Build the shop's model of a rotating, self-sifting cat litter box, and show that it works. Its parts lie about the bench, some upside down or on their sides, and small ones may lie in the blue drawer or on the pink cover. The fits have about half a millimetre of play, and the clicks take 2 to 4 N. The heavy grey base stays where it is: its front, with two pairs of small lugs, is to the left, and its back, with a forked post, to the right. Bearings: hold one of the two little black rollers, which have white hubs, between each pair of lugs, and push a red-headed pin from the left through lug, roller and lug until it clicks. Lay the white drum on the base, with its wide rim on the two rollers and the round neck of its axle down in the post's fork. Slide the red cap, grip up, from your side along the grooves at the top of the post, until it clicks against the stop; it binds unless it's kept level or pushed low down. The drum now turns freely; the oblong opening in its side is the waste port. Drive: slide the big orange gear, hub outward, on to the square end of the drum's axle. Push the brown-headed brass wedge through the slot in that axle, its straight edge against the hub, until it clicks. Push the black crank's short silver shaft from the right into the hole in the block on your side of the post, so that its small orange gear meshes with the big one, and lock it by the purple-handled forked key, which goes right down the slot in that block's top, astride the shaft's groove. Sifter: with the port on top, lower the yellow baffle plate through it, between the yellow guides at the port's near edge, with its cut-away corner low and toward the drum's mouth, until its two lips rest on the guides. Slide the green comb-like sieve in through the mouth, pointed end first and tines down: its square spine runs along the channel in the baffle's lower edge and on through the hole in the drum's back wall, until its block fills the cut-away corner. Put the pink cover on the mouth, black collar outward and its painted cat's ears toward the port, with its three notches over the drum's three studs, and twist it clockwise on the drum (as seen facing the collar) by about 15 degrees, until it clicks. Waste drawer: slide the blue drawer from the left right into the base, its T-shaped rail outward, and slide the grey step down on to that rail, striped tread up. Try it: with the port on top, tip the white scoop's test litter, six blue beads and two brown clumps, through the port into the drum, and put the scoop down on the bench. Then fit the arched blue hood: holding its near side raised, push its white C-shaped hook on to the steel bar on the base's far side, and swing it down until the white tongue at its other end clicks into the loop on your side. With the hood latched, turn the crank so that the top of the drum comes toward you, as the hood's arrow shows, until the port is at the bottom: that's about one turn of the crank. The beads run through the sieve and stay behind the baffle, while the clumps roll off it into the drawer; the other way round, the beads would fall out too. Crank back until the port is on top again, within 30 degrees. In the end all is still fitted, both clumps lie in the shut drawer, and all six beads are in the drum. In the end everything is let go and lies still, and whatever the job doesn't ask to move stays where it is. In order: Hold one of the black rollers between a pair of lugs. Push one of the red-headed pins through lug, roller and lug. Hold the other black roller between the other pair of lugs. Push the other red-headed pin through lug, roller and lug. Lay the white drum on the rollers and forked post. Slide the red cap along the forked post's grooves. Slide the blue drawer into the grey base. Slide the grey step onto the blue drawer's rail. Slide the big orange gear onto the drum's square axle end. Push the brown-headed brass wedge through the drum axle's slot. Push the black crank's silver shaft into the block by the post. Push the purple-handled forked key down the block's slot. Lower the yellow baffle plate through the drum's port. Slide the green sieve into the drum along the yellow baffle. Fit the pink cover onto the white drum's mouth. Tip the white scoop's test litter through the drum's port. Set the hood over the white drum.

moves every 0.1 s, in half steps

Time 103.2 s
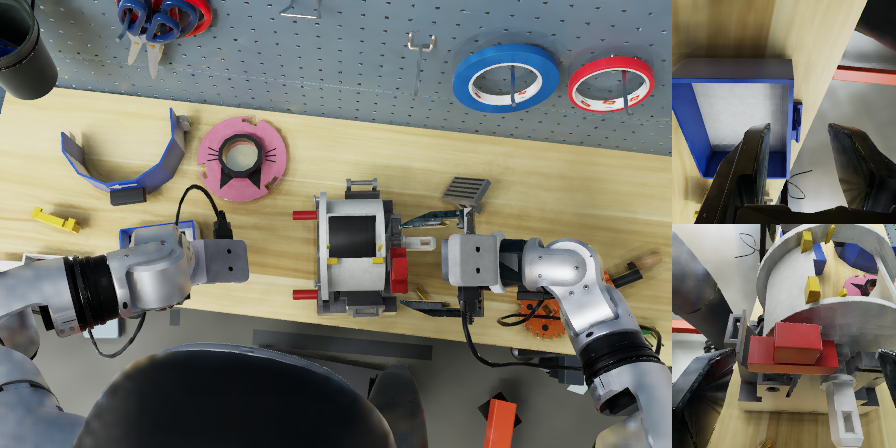C577 R520665278413548506499484599080e566624233 L452688276484599499512501401035e431621258

R497500509519502481500
R500500512512500488500
R500498514507500495500
R500496514
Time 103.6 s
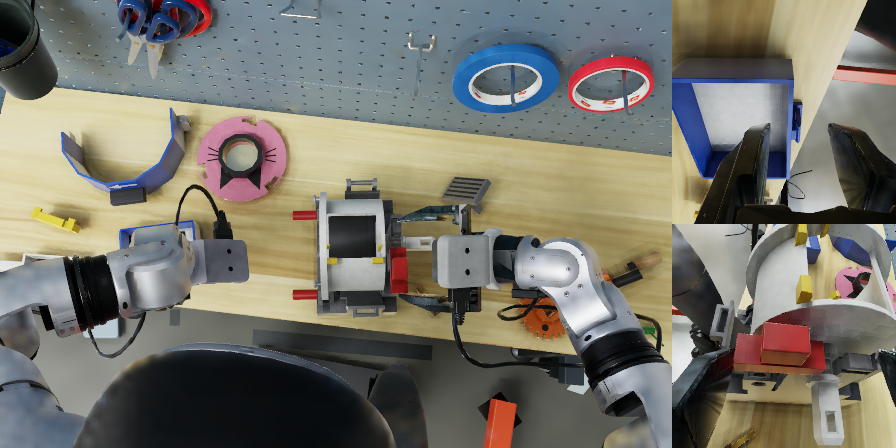C577 R519665280416553510497478598081e567623233 L452688276484599499512501401035e431621258

R502496514
R501494520
R501494520
R502494524
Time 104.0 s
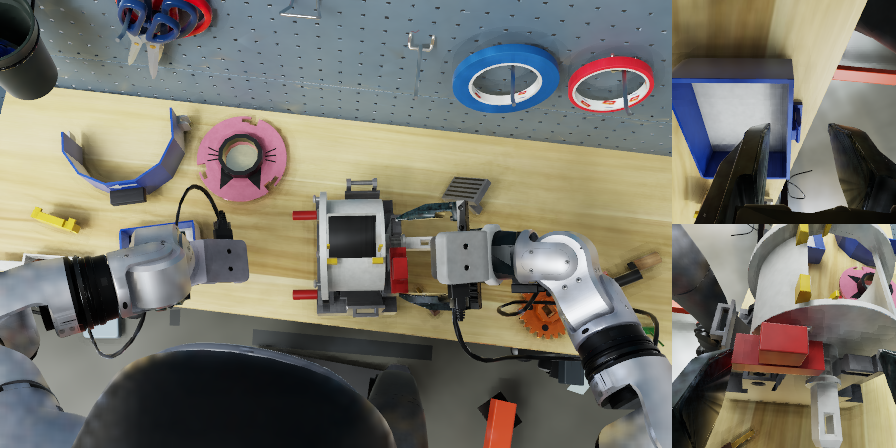C577 R519666280416554506495480598082e566623234 L452688276484599499512501401035e431621258

R503492530504506501500
R503492530504508501500
R500500500500500500500
R500500500
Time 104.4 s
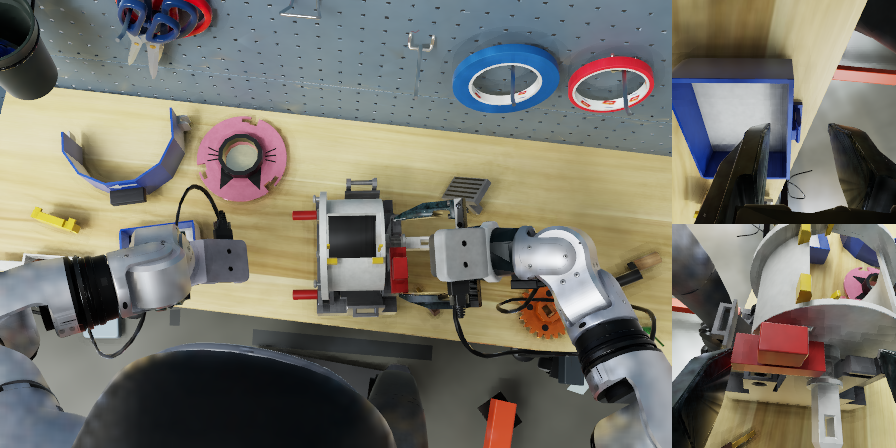C577 R519666280416554504493481598082e565623235 L452688276484599499512501401035e431621258

hold
R501498504
R501496504
R501496504
R501496504
R501498504
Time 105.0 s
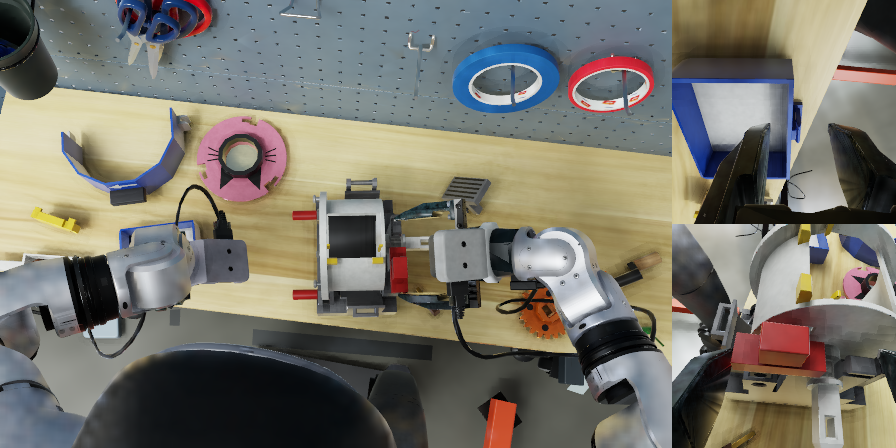C577 R519666280416554505493481598082e566623235 L452688276484599499512501401035e431621258

R501498504
R501498504
R504498497502502500500
R505496491504506499500
R503496491
R499496496502502500500
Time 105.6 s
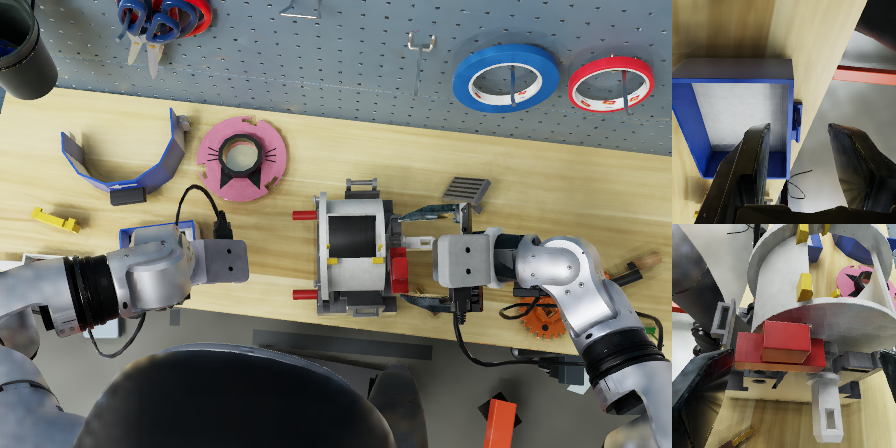C577 R520665280416554509497478597082e567622233 L452688276484599499512501401035e431621258

R500496500502502502500
R501498504
R502498510
R499498508
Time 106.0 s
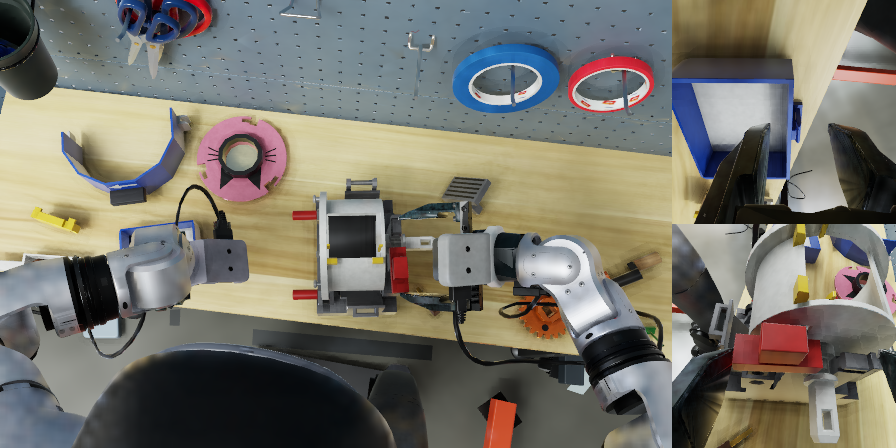C577 R520665280416554509497478597082e567623233 L452688276484599499512501401035e431621258

R500496514
R501494518
R501494518
R502494522
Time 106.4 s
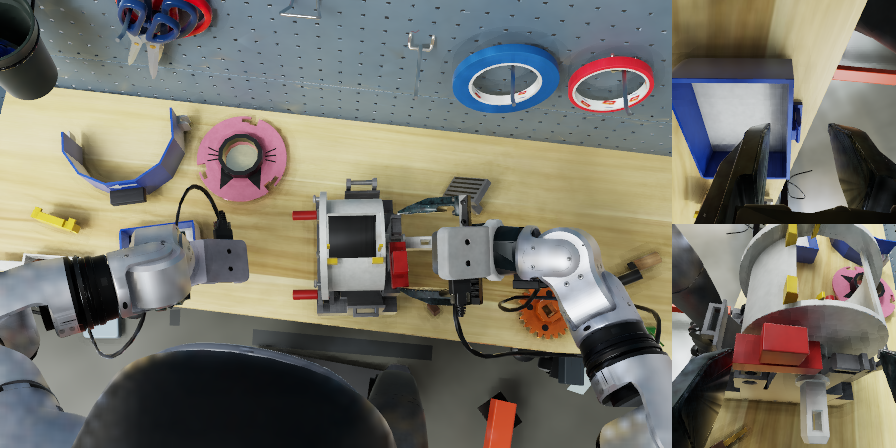C577 R520665282416554509496478597082e566623234 L452688276484599499512501401035e431621258

R499496520
R501496518
R500500514494502501500
R500504512490500500500
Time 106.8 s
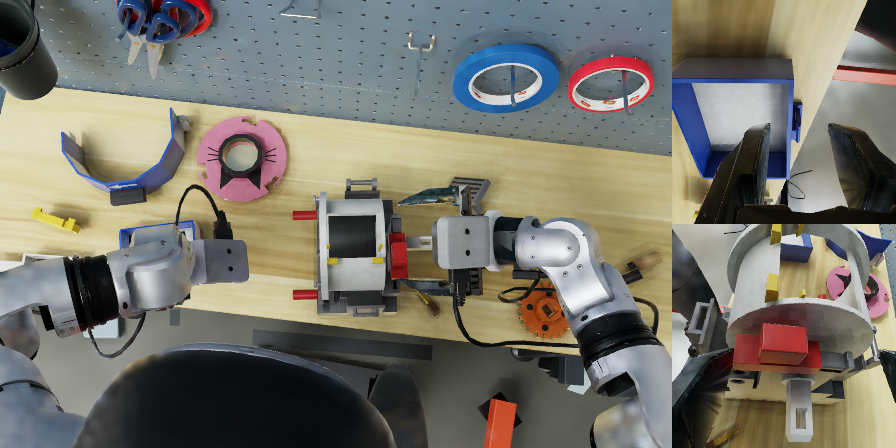C577 R520665284416554508496479598082e565623237 L452688276484599499512501401035e431621258

R500510514482502499500
R501512516476502500500
R501512504478500502500
R500514500476500500500
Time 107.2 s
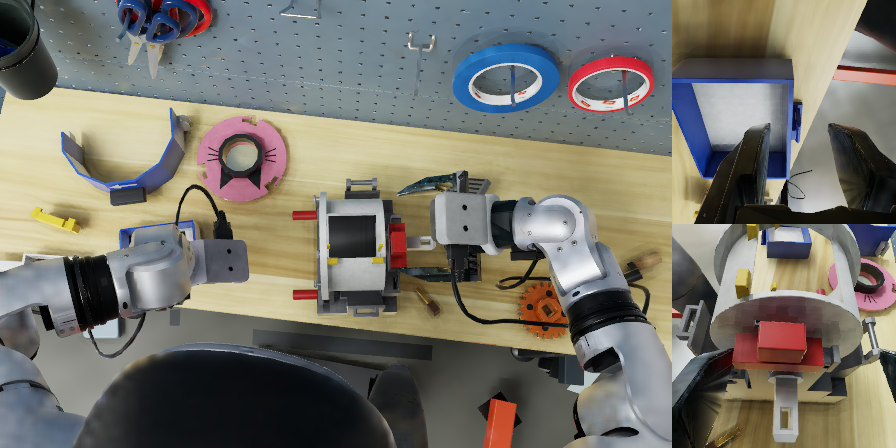C577 R520666287416555504497489599082e562624241 L452688276484599499512501401035e431621258

R500516500474500500500
R498512498478500500500
R501508496488500500500
R501504494494498499500
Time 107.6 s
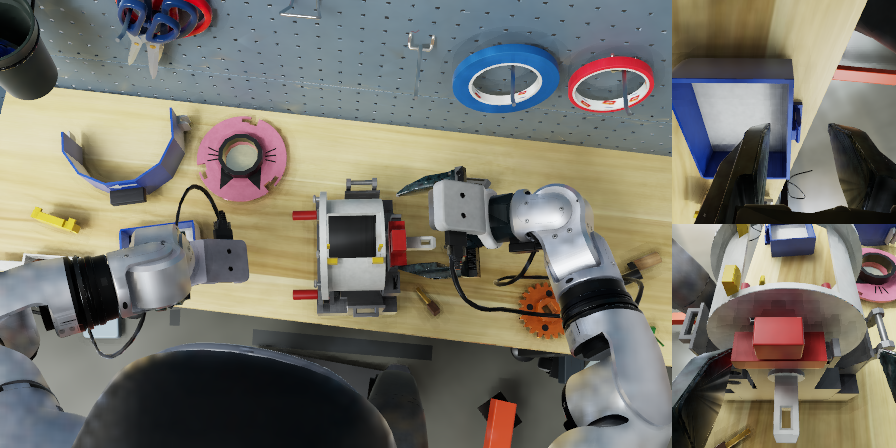C577 R520667288417555500498498600082e560624244 L452688276484599499512501401035e431621258

R499502496
R499502496
R497502494
R497502496
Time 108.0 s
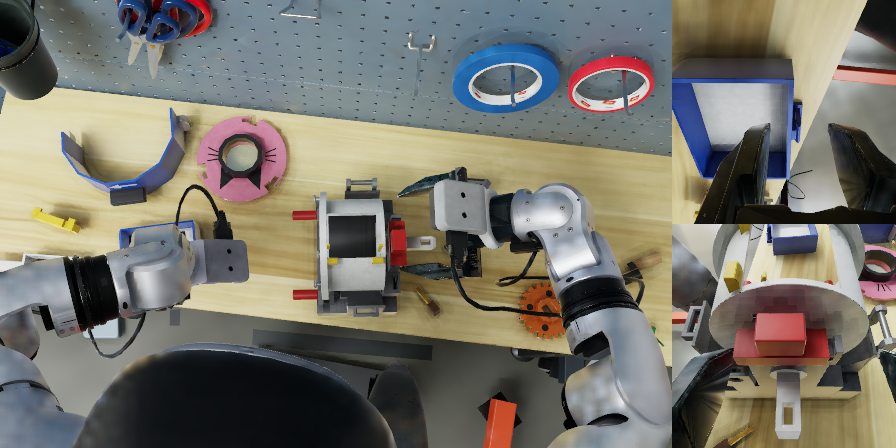C577 R520668288417555499498499600082e560624244 L452688276484599499512501401035e431621258

hold
hold
hold
hold
R498500490500500502491
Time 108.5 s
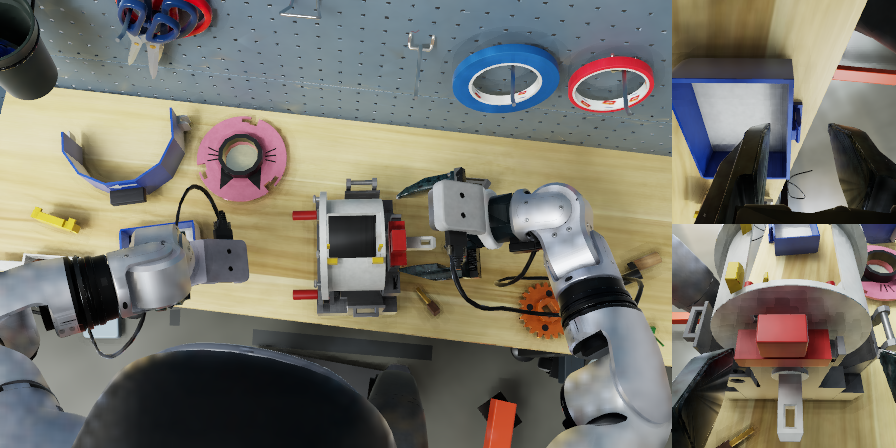C577 R520668287417555498497500600080e560624244 L452688276484599499512501401035e431621258

R499500484500500502491
R499500480500500502495
R501500484
R500500490
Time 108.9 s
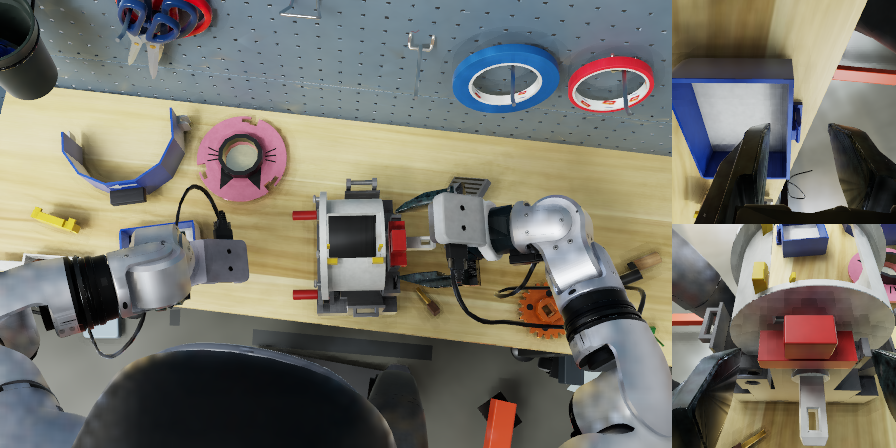C577 R519668284416554497497500600074e562624241 L452688276484599499512501401035e431621258

R502500498500500500494
R503500504500500500494
R503500506500502498492
R501500506500500498495
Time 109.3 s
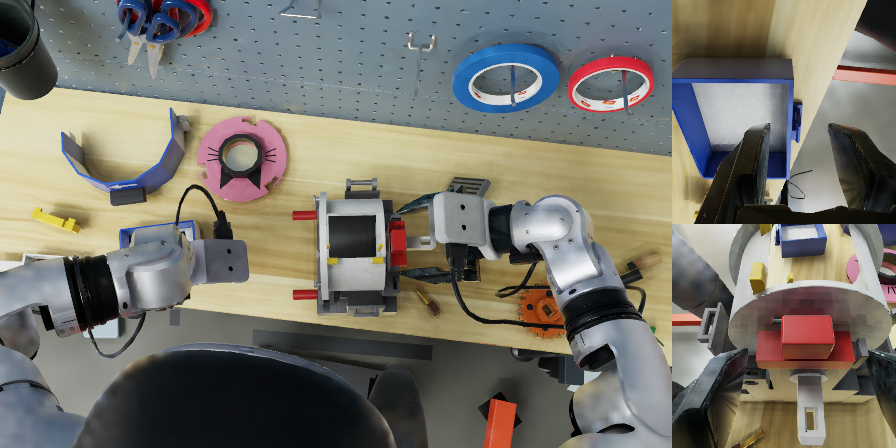C577 R519668285416554498497500600065e562624242 L452688276484599499512501401035e431621258

R501500506500500500492
R503502506500500500494
R503502504500500500492
R503502504500500498494
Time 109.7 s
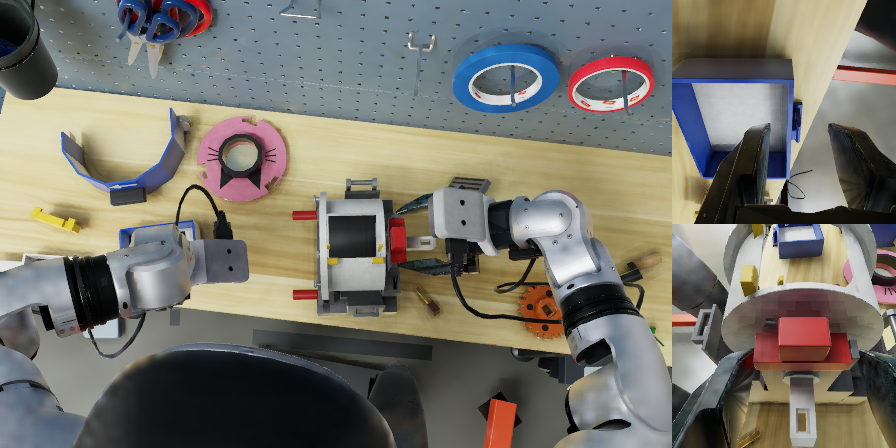C577 R519668286416554498497500600057e561624243 L452688276484599499512501401035e431621258

R502502502500500498492
R502502500500500498493
R502502500500500498493
hold
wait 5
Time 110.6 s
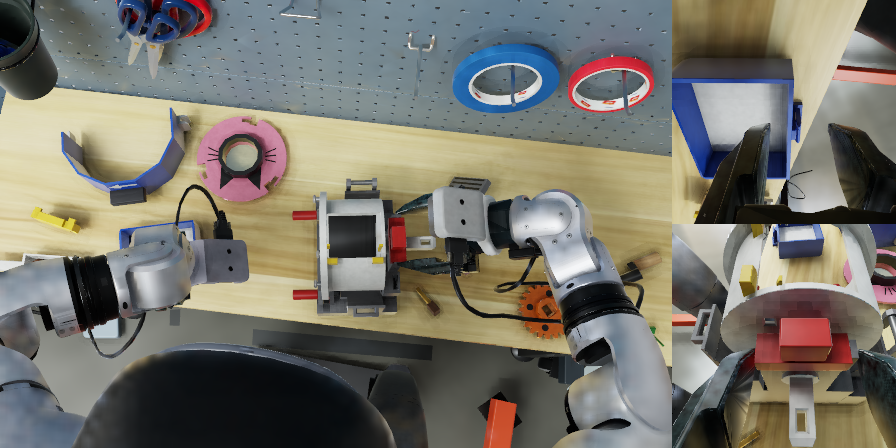C577 R519668286416554498497500600056e561624243 L452688276484599499512501401035e431621258

R502500502500500500514 L494510501
R502500500500500500512 L486518500
R500500500500502502507 L482524501
L482524503
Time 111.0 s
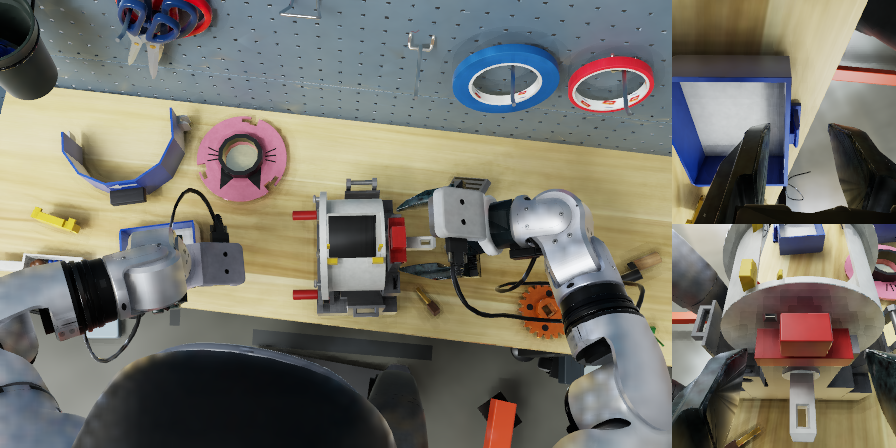C577 R520668286417555497497500600067e561624243 L450691275484599498512500401035e431622257

R508488501 L478524504
R518478501 L480524503
R518478501 L484518503
R514482500 L486514502
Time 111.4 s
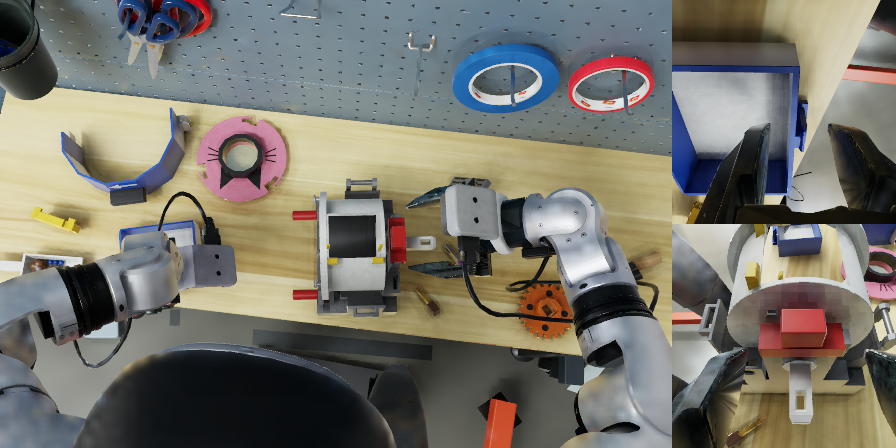C577 R522665286416555498498500600067e562622242 L447695275484599498512500401035e430622256

R512484500 L490514502
R512484502 L488514502
R512486502 L490512502
R512486502 L490510500
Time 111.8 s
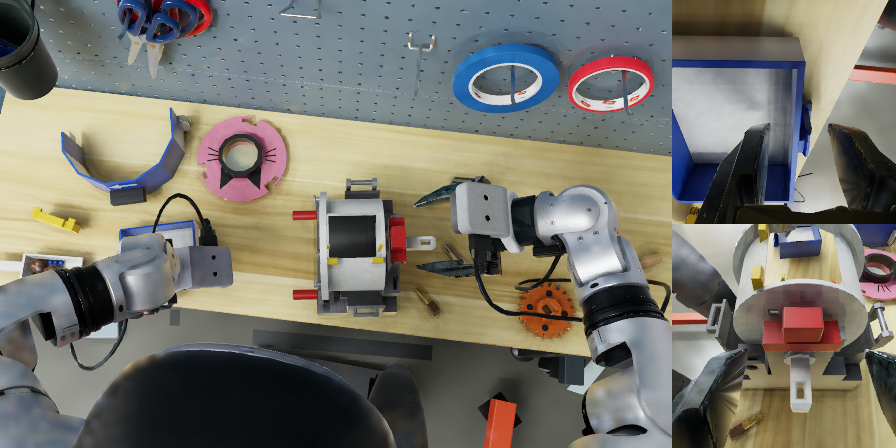C577 R524663286416554498497500600067e563621242 L446697275484599499512501401035e430623255

R509490503 L490512500
R504494501 L490512500
R500496502 L492508499
L496504501
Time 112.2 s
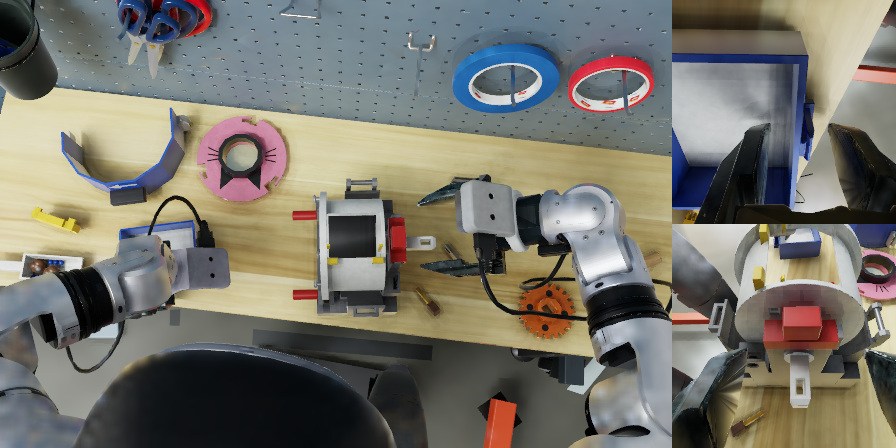C577 R525662286416554498497500600067e564621242 L445698275485599499512501401035e430623255

L496502501500500502465
L496502501500500502465
L496500501500500502480
L496500501500500502490
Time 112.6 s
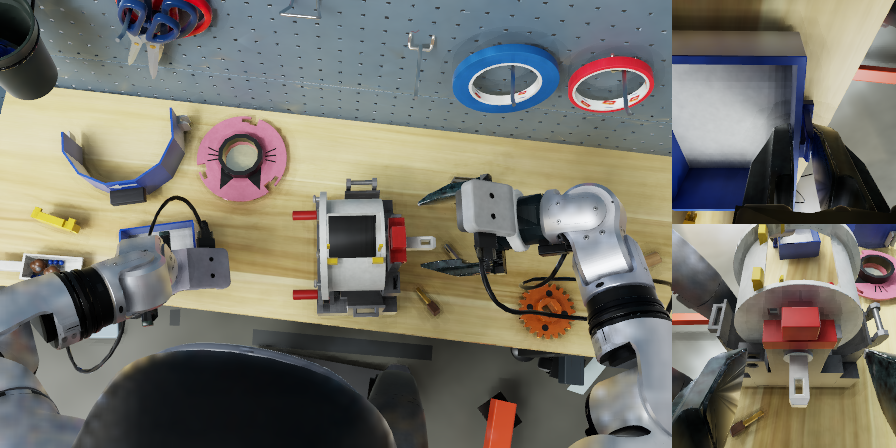C577 R525662286416554498498500600067e564621242 L445698275484599499512501401011e430623255

L498500500500502502490
L498500500500502502490
hold
hold
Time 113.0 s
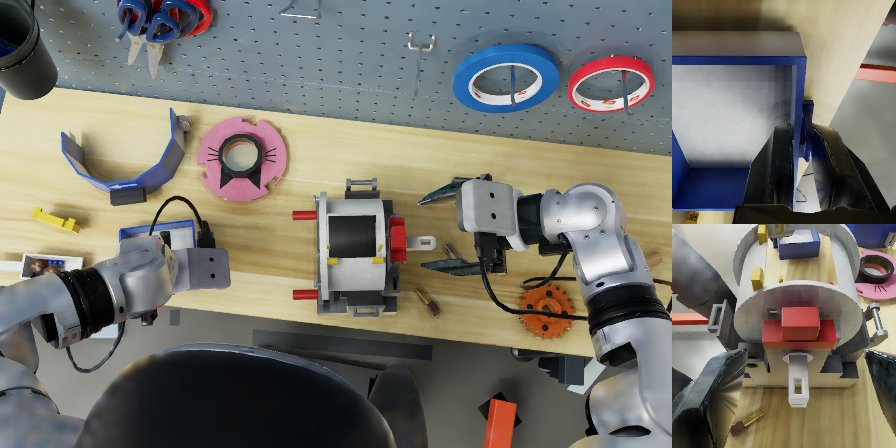C577 R525662286416554498498500600067e564621241 L445698275484599499512501401011e430623255

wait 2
R507502505495516505500 L500486500
R514504512491534510500 L500472500
R524508520485560519500 L500456502510518486490
R529508528481574523500 L499448506520534472490
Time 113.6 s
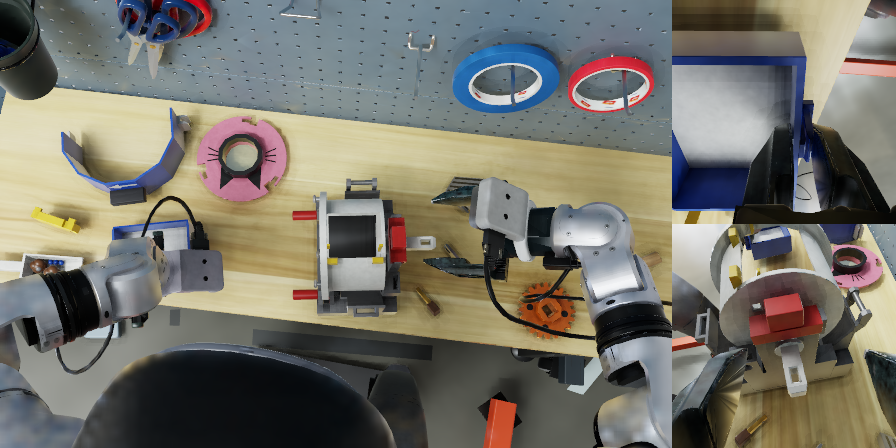C577 R528664288414549515522507597067e566622237 L442694275485599502507503400011e426619253

R533506531480584528500 L508452511532554458490
R534504535480586528500 L523460517536566450490
R536508535480586528464 L537472518531578456490
R538512534480586528464 L544480521527586467490
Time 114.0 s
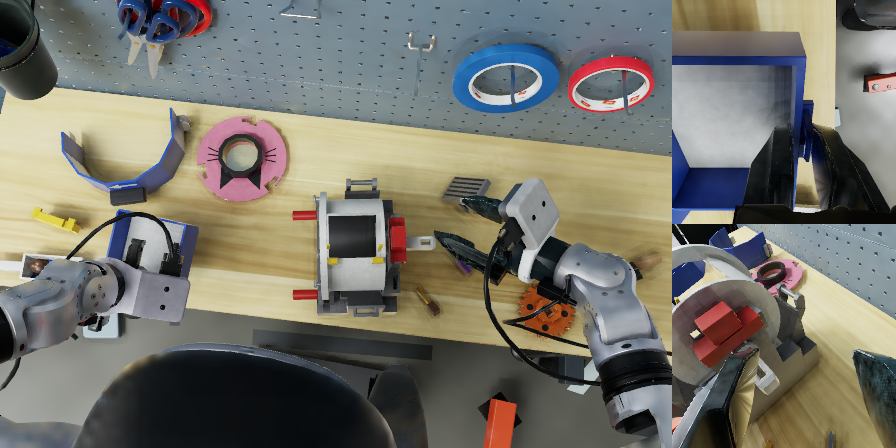C577 R535666293426541553565525571044e567624228 L444688277514597521471524407011e417609247

R540520532480588528478 L550498518515588495490
R537526530478586528500 L547510513507586519490
R541536528478586528500 L549518516505586532490
R543544525478586526500 L543524513506584536490
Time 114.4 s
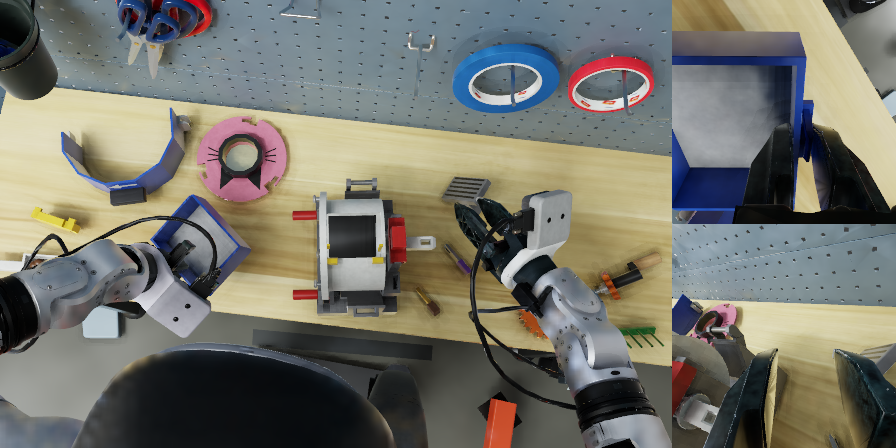C577 R541671299456540581586545525031e563629222 L454689281518597518427525437011e421612252

R544550521478588526500 L539526514506584538490
R546552521478588524500 L537524514506582539490
R545548517479578522500 L531520513504574536490
R542548509479568518500 L524518512503564532490
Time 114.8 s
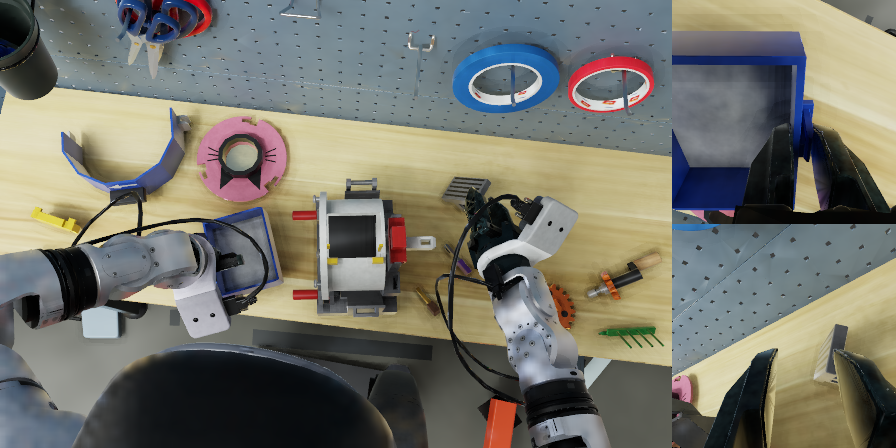C577 R548679303493547588578558475031e555636222 L463693283506599515402509481011e430617260

R531536505486548512500e455526509 L514514510502544522490
R518528501489534508500e465518508 L507510507503530516490
R512516496494516501500 L509506505501514508490
R503510495495504497500 L517502505501506504490
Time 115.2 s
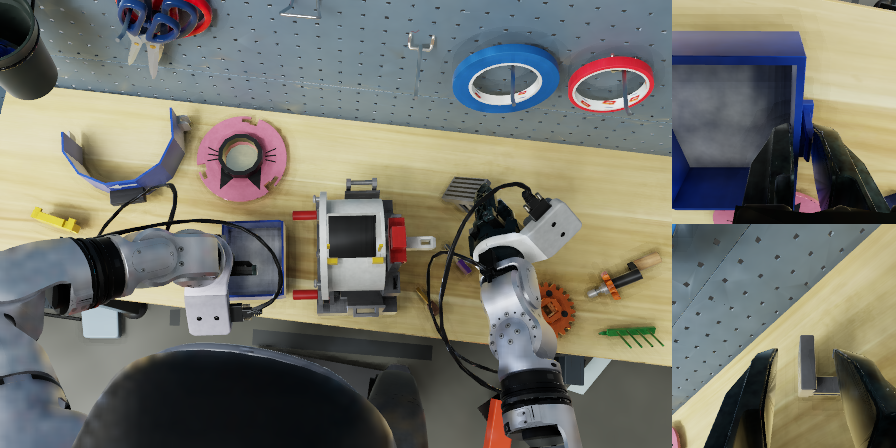C577 R552683304507551586568560458031e550639224 L465695284501599515400501499011e434619263

R495506495 L521500507
R493506495 L521500507
R493506495 L521500507
R493506495 L521498507
